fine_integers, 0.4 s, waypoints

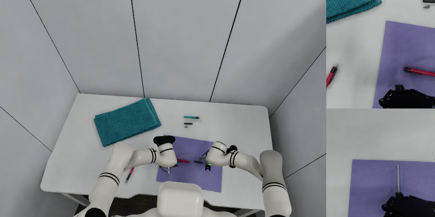R 358 -149 35, 16 -2 -99, -99 4 -16, 2. L 332 42 32, 13 -1 -99, 9 -100 2, 6. Camera -44 44 1316, 48 3 -87, 5 -100 -1
35815,-14938,3480,-21043,21916,-1890,247,33163,4232,3167,31173,1433,1977,615

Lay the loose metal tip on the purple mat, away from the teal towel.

35830,-15034,3491,-21045,21905,-1895,0,31050,2771,3078,31178,-1325,1721,0
